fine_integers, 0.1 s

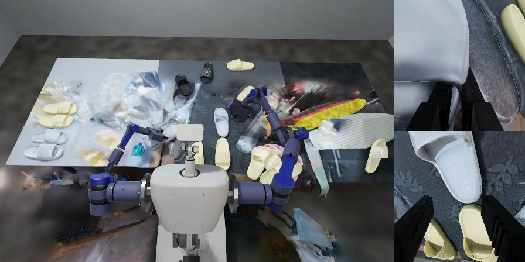R 609 -292 176, 0 31 -95, -34 -89 -29, 36. L 494 199 48, 6 -76 -65, -68 -51 53, 6. Camera -183 -27 1412, 48 0 -88, 1 -100 1
60940,-29199,17562,-27860,4878,830,3566,49374,19904,4767,21685,-8159,4511,627

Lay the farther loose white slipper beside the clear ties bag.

60932,-29196,17550,-27858,4878,833,3586,49143,19677,6440,21695,-8149,4504,0
